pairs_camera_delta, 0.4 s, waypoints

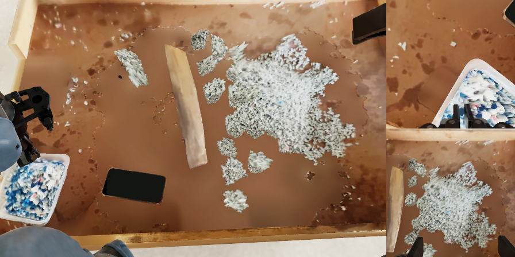R 280 -137 459, -6 -3 100, 100 -6 6, 88. L -364 57 710, -3 46 88, 50 78 -39, 10. Camera 767, 3 -46 -89

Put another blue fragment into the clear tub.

R: grip=+1 | L: position x=-23 y=+89 z=+7 rotation rx=+0.0 ry=-0.2 rz=+0.5 grip=-10
